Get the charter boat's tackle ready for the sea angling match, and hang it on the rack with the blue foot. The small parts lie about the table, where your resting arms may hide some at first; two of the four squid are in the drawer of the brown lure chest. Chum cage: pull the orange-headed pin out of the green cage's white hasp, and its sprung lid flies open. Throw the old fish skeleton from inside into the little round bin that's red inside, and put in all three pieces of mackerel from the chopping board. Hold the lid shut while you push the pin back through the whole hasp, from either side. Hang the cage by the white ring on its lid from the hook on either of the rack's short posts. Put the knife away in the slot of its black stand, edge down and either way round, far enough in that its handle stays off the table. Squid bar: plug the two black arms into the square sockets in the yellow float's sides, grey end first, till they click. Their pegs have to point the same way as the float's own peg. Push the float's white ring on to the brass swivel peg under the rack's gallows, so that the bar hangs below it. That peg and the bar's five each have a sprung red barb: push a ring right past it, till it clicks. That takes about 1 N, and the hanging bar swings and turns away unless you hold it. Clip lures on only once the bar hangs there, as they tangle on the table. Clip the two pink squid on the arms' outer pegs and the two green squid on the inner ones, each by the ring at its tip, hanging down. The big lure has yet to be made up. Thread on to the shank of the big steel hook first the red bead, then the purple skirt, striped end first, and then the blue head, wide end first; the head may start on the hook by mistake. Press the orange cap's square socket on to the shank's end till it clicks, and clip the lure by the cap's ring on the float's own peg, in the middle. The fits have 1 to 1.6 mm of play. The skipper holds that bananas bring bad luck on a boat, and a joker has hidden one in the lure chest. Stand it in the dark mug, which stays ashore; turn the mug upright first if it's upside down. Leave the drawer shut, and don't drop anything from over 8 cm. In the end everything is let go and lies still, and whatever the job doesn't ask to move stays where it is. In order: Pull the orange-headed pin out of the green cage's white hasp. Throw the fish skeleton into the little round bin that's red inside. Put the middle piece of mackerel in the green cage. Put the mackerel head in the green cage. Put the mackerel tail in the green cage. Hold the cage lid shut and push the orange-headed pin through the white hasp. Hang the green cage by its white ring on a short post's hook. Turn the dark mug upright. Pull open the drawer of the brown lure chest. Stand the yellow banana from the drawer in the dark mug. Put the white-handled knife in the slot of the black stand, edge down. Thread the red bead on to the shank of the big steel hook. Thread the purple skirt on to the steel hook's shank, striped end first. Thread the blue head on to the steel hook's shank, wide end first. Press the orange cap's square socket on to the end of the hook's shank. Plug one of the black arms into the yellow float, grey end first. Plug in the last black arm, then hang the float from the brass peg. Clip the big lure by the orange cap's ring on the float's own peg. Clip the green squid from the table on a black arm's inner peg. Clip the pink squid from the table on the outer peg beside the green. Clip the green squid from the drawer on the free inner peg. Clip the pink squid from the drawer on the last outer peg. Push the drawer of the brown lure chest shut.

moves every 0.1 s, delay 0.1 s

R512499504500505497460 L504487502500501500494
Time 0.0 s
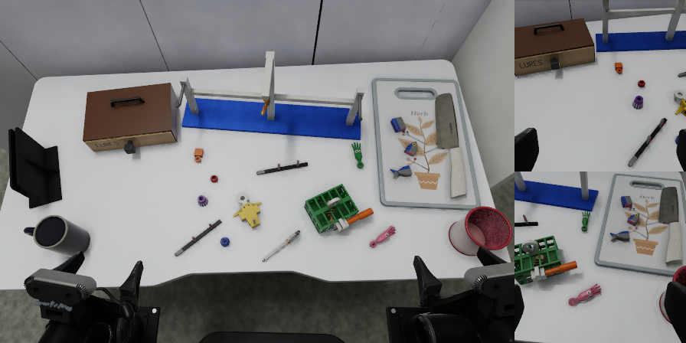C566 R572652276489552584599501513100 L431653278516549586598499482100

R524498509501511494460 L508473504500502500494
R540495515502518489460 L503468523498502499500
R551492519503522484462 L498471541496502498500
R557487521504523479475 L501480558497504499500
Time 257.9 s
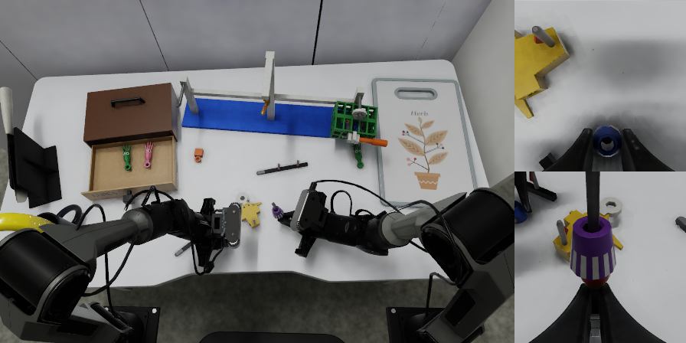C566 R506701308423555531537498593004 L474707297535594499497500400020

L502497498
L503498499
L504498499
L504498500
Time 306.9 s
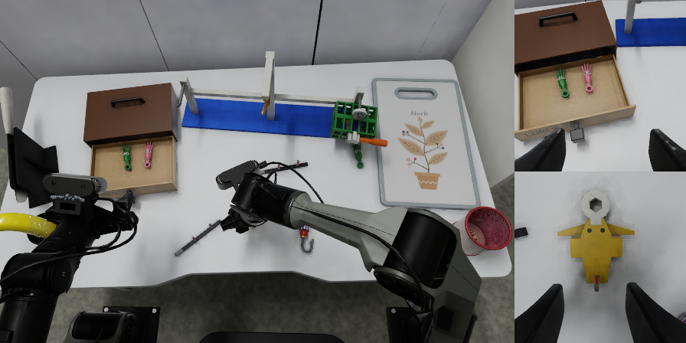C566 R489692307491598518590501543043 L427656308509567574599501487060

R504504496499499497500
R504504496499499497500
R504504496498500497500
R504504496498499497500
R504504496499499497500
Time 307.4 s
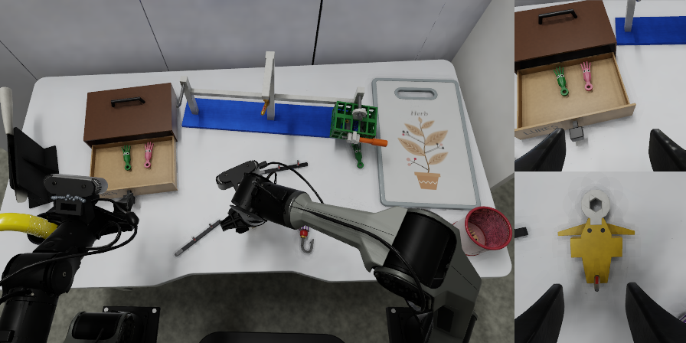C566 R489692307491598518590501543043 L427656308509567574599500487060

R504504496499500497500
R504504496498500497500
R504504496498499497500
R504504496499499497500
R503511497498499497500
R503518498498499497500
R501528500498499497500
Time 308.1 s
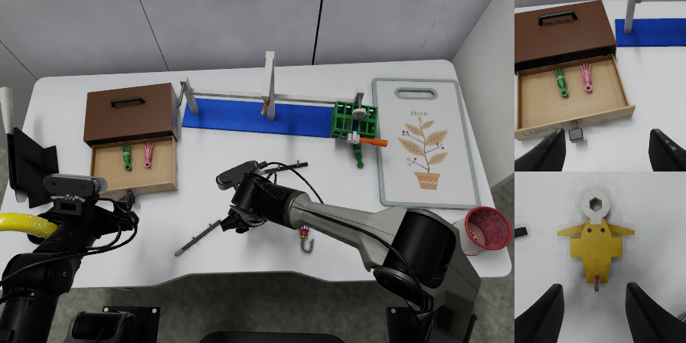C566 R489693307491598518590501544043 L427656309509567574599500487060

R501534500498499497500
R502533500498499497500
R504528500498500497500
R504522501498500497500
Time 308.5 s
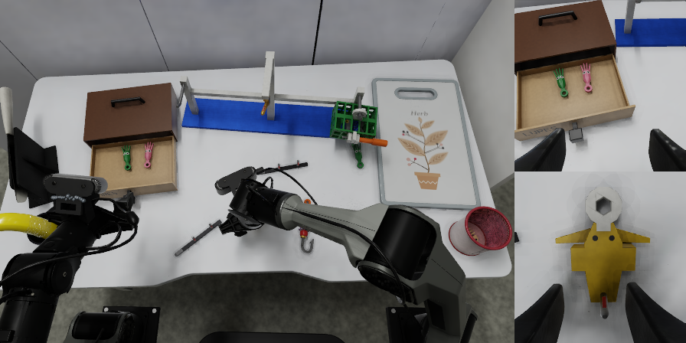C566 R487702307491598516590501544043 L427656309509567574599500487060

R505519500499500497500
R505514500499500497500
R505509499
R506507498499500497460
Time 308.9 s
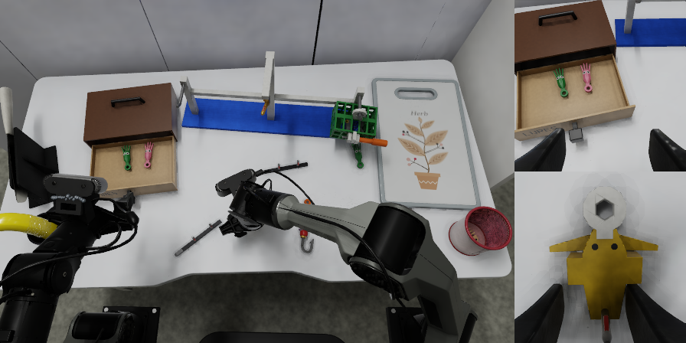C566 R487705308491598516590501545043 L427656309509567574599500487060

R506506499499500498460
R506505498499500498472
R506506498499500497474
R506506498499500497474
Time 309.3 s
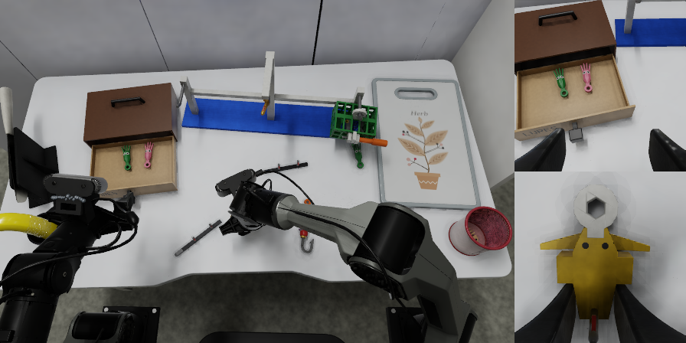C566 R487705308491598516590501545026 L427656309509567574599500487060

R506505498499500497474
R506505498
R506506498
R506502498
R506499498
R506499498
R506499498
R505499499
R505499499
R505499499
R505499499
R505499499
R505500499
R503500499
R502500500
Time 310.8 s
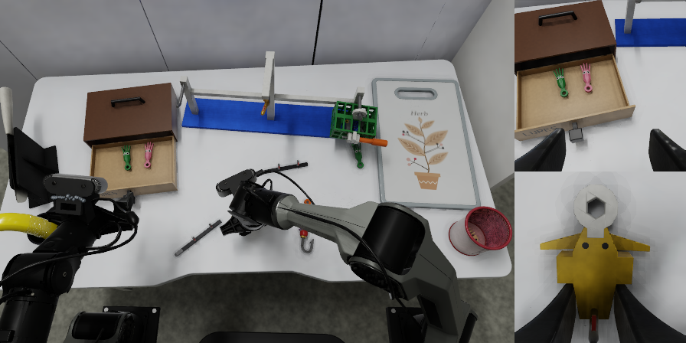C566 R488705307493598516590500544026 L427656309509567574599500487060

R502500500
R502500500
R502500500
hold
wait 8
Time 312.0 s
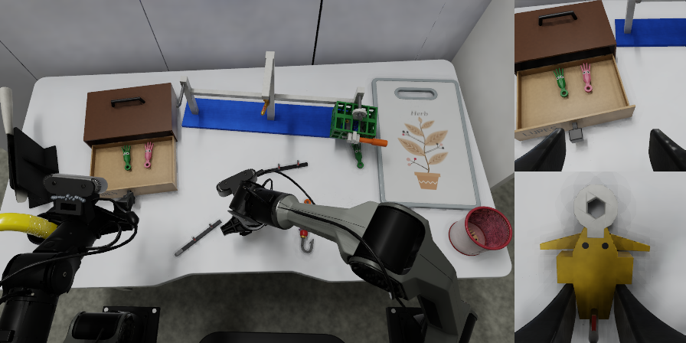C566 R488705307493599516590499544026 L427656309509567574599500487060

R501491500 L508507500496503503464
R501483500 L516515500491507506465
R510472512500511501490 L525525501484512510479
R519465525501521502490 L530533502479515513500
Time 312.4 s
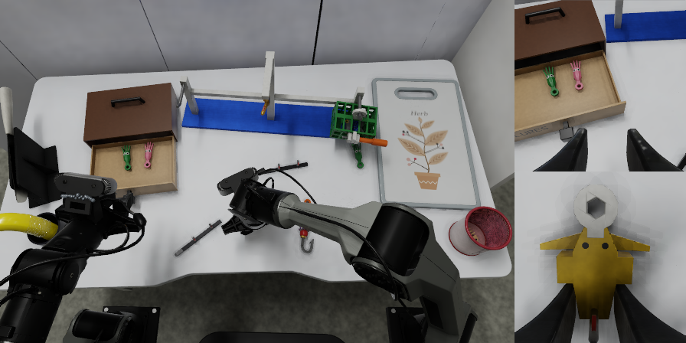C566 R490701308495599516590498543026 L432659308513572568598502479025

R532464534502530503490 L534535502476517514500
R540465536504534503490 L535535502476518515500
R548468523508526503490 L535536502476518516500
R554470509511517502490 L536536502476518516500
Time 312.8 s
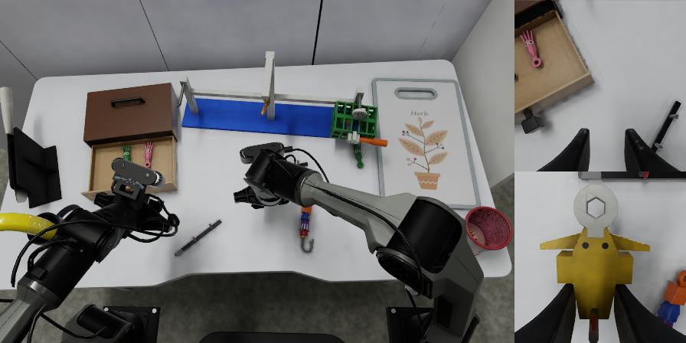C566 R502688319498598522600500509026 L445672309512590543591507458024

R559473496513507501490 L536536502476519516500
R558474491515502502490 L536535501476520516500
R558473490517499502490 L536535500476520515500
R558473490518499502490 L536536499475520515500
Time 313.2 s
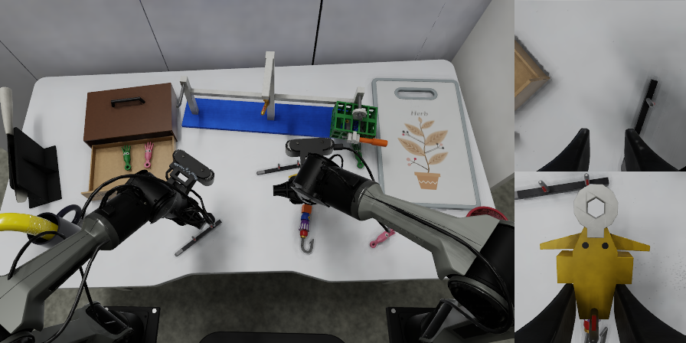C566 R524678316501593536600498503026 L458684310502599516577508437024

R558473489518498502490 L530531498477517513500
R558472489517498502490 L525526497480515512500
R558472489517497502490 L516518496485511509500
R558472489517497501490 L511513496489508507500
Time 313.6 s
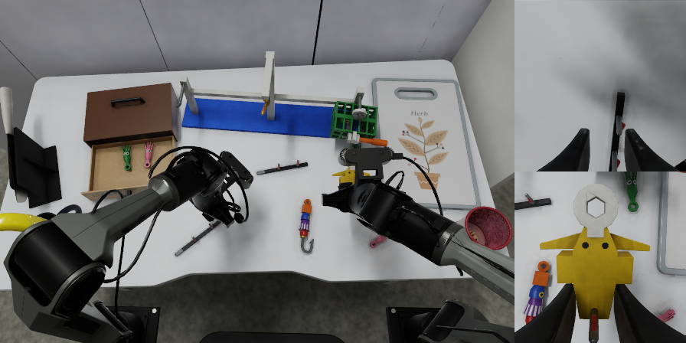C566 R546669311500585553600499502026 L468694311491599495565502424024

R558472488517496500490 L505507496493504504500
R558472488517495499490 L501503497495502503500
R549477490514495499490 L499502497497501502500
R538482492511495500490 L498501498497501502500
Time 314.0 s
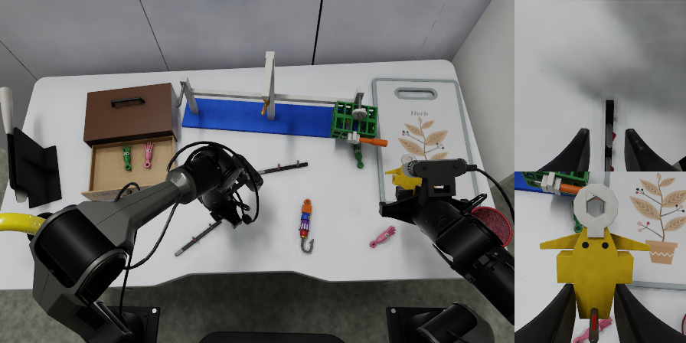C566 R566660307500575566600498502026 L470695310489599491563500422024

R523487495509495501490 L498501498498501502500
R513489498508495501490 L498501498498501502500
R504492502506496501490 L498501498498501502500
R499494504505497501490 L498501498498501502500
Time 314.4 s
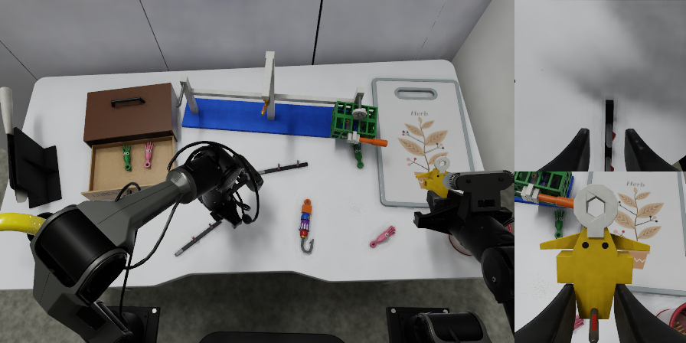C566 R575656303498569572600498505026 L470695310489599491562500422024

R497496505504498501490 L498501498498501502500
R498497505503499501490 L498501498
R498497506503499501490
R498497506503500501490
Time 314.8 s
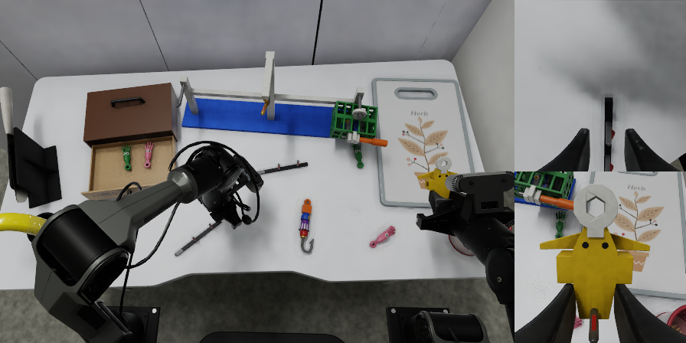C566 R576656303497569573600498506026 L470696310487599490562500422024

R498497506503500501490
R498497506503500501490
R498497505503500501490
R498497505503500501490
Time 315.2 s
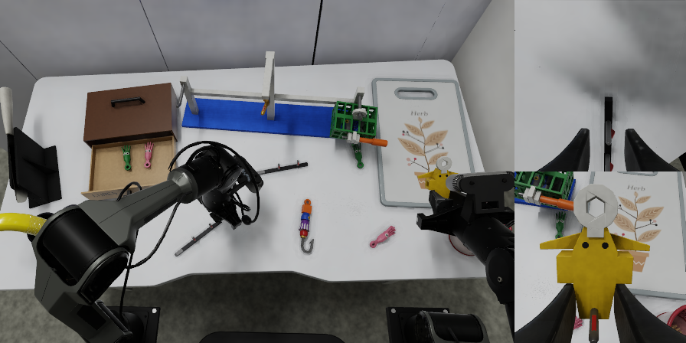C566 R576656303497568573600498506026 L470696310487599490562500421024

R498497505503499501490
R498497505503499501490
R498497505503499501490
R497497505503500501490
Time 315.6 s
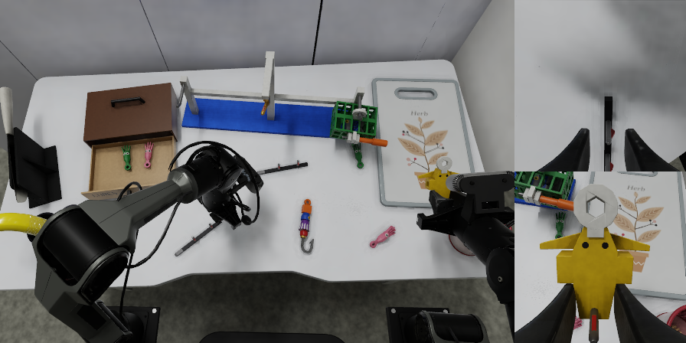C566 R576656303497568573600498506026 L470696309487599490562500421024

R497497505
R497497505503500501490
R498497505
R498497505503499501490
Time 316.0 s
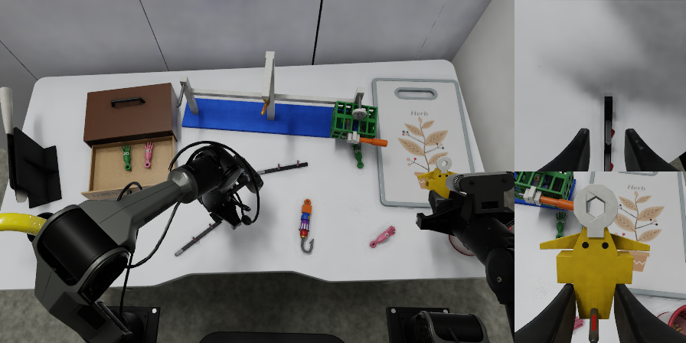C566 R575656303497569573600498506026 L470696309487599490562500421024

R498497505503499501490
R498497505503499501490
R498497505503500501490
R498497505
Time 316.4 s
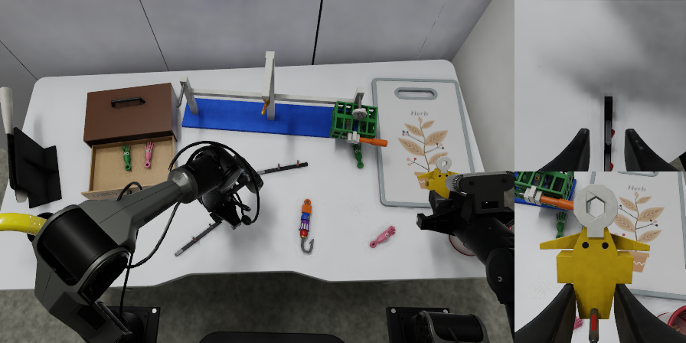C566 R576656303497568573600498506026 L470696309487599490562500421024

R498497505
R498497505
R498497505503499501490
R498497505503499501490 L500507500
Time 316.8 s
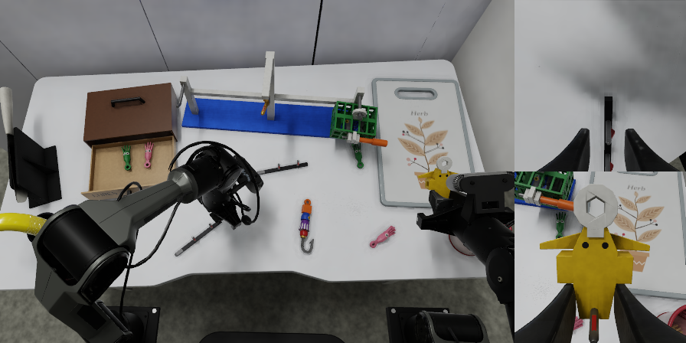C566 R576656303497568573600498506026 L470696309487599490562500421024

R498497505 L499514499
R497497505 L498523498
R498497505 L497530497
R498497505 L497528497
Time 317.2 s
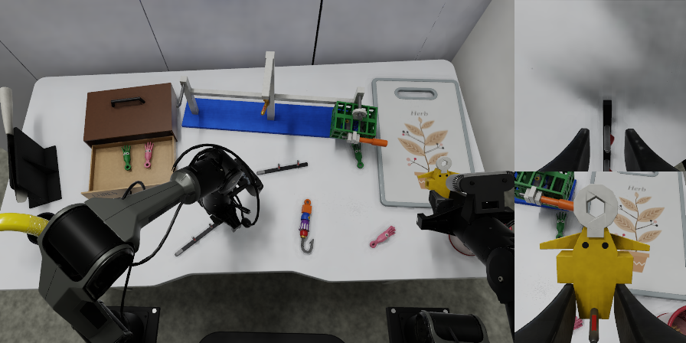C566 R576656303497568573600498506026 L469701308486598488561499421024

R498497505 L497524498
R498497505 L497518499
R498497505 L497515499
R498498505 L497510499
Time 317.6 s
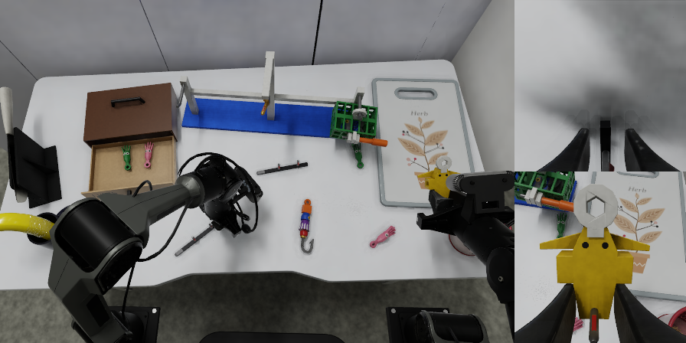C566 R575655304496567574600498507026 L469708308487599489561499421024

R499499503 L498506500
R499500502 L498503500
R499500502 L498502500
R499500502 L498502500501499500476
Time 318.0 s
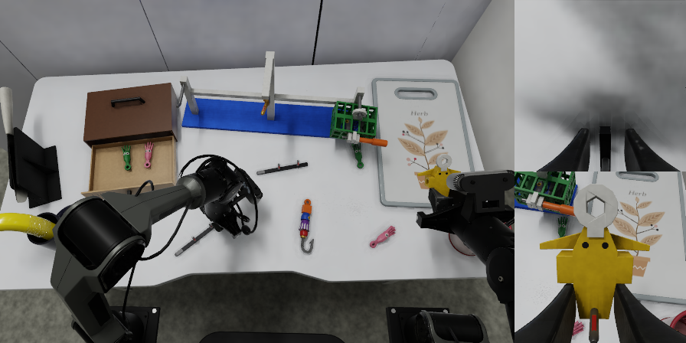C566 R575655304496567574600499507026 L469709308487599489561499421024

R499500502 L498502500501499500476
R499500502 L498502500500499500491
R499500502 L498502500500499500494
R499500502 L498502500501499500494
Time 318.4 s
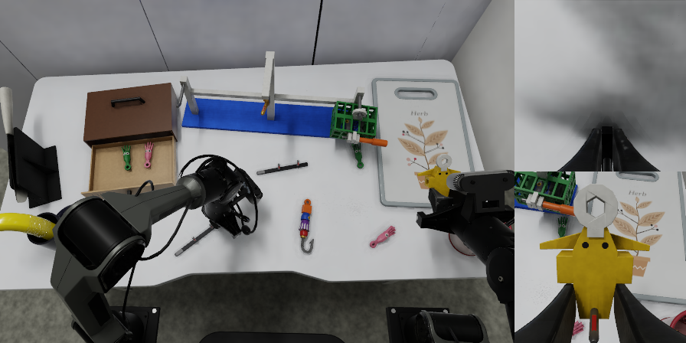C566 R575655304496567574600498506026 L469709308487599489561499421007

R499500502 L498502500501499500494
L498502500
L498502500
L498499500
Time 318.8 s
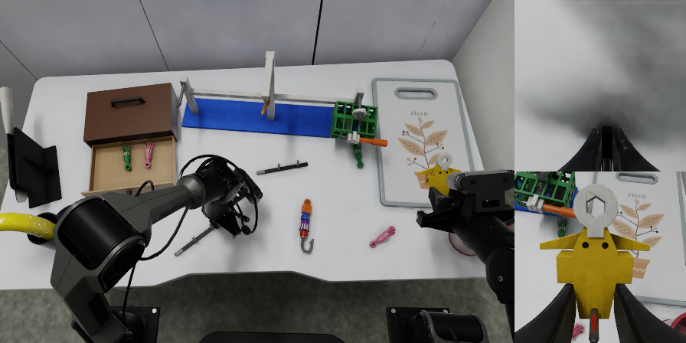C566 R575655305496566575600499506026 L469708308487599489561499421007

L497495499
L497495499
L498496500
L498496500
L498496500
L498496500
L498496500
L498496500
L498497499
L498499499
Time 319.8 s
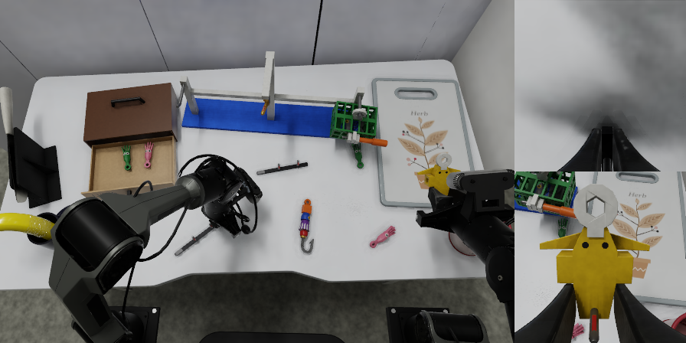C566 R575655305496566575600499506026 L469708308487599490561500421007

hold
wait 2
R488505503497500499490 L499492500
R475510505494501499490 L499483500
R461516509491503499490 L497479504499487500494
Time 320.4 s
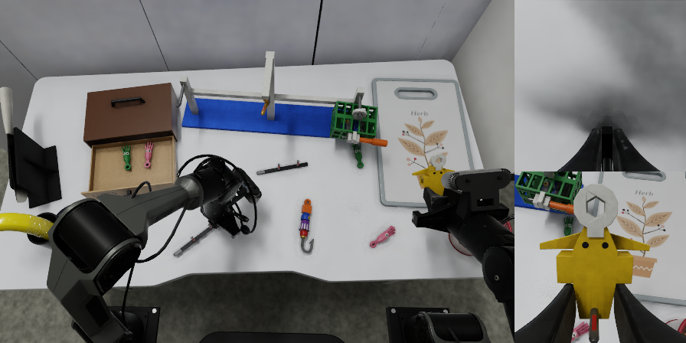C566 R570657305493569572600500509026 L468706307487599489562500421007

R455519513490504499490 L497479509499474499494
R451520514488505499490 L495483514500459499494
R450521514488505498490 L495487515500449498494
R448522514487504498490 L495489516500443498494
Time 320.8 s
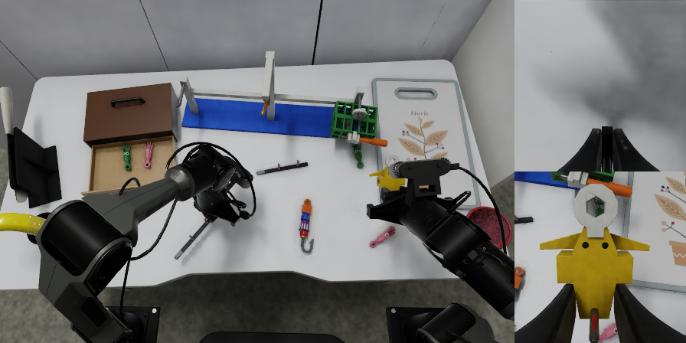C566 R552665309494580560600502507026 L465700311490598486586501449007

R448522514487504498490 L495490517500442498494
R447523514487503498490 L495490517500442498494
R447522513486503498490 L495491518499442498494
R446523512485503498490 L496491518500441497494
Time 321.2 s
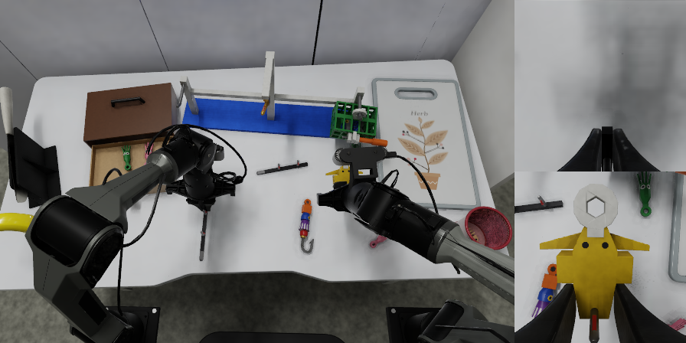C566 R535673314496587548600501506026 L462698316500599484600501504007

R446523511485503498490 L496490519500441497494
R447523511485503498490 L496490519500441497494
R447522510485502498490 L496489521501441497494
R455518508487501498490 L497489523502441497494
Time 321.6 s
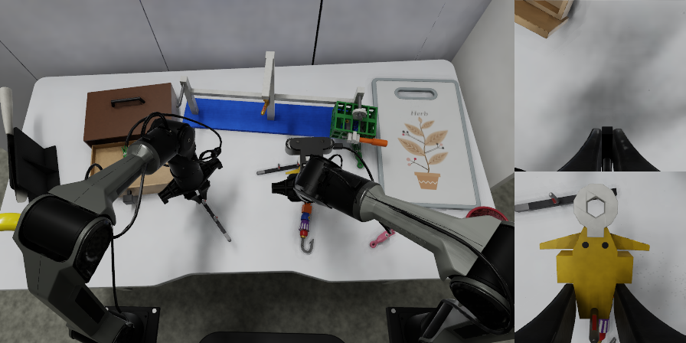C566 R512683320497595531600502502026 L458695321510599487571502570007

R463515506488500498490 L497489524502441498494
R476509503491500497490 L499490522502447498494
R484505502494500497490 L501491520502453498494
R494501499496500497490 L509493515503469497494
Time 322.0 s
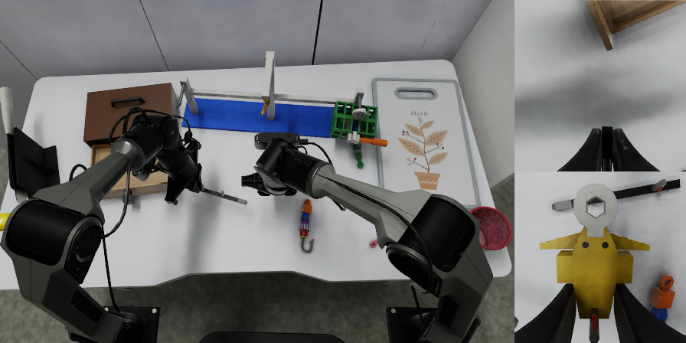C566 R500689323498598521600502501026 L456693326514599496518502598007

R500498499498499498490 L515494511503483497494
R503496498 L513496508502493498494
R503495499 L511496507502497498494
R504495499 L508497506502498498494
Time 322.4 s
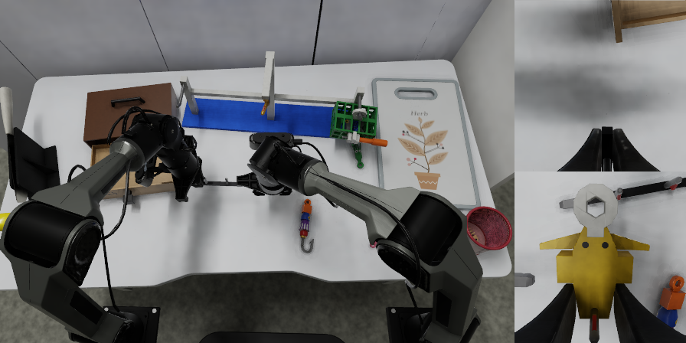C566 R499690323498598520600502501026 L458692327515599499504500600007

R504495499 L506499505
R504495499 L506499504
R504495499 L506499504
R504495499 L505499505
R504495499 L505499505
R504495499 L505499504
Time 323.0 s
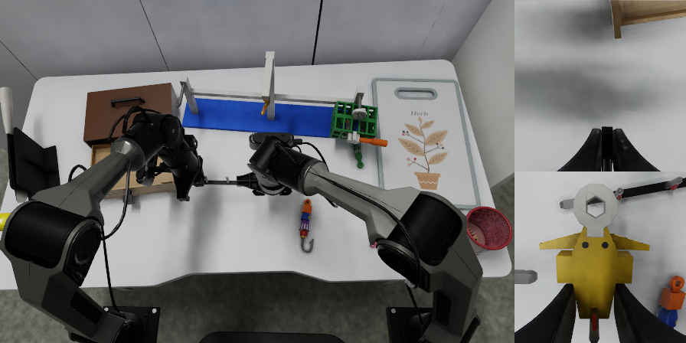C566 R499690323498598520600502501026 L458692327515599499503500600007

R503496499 L505499505
R502497500 L505499505
R501497500 L505499504
R501497500 L505499505
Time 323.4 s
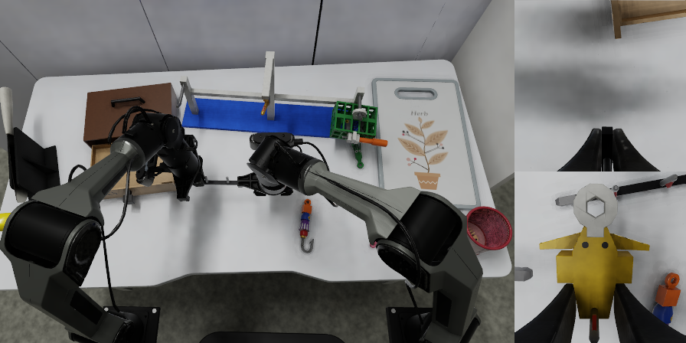C566 R500689322499598519600501502026 L458691327516599500503500600007

R501497501 L505499504
R501497501 L505499504
R501497500 L505499505
R500497501 L505499505
R501497501 L505499504
R501497501 L505499504
R501497500 L505499504
R501497500 L505499505
R501498500 L505499505
R501497500 L505499504
R501497500 L505499504
R501497500 L505499504
R501498500 L504499504
R501497500 L506499504
R501497500 L508499504501499499494
R501498500 L510499504
R501498500 L510499504
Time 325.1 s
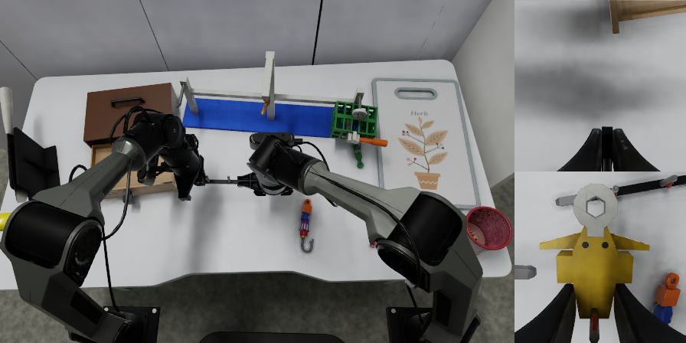C566 R500689322499598519600500502026 L459691328516599500503499600007

R501497500 L508500504
R501498500 L505501503
R501498500 L504502502
R501497500 L503502502
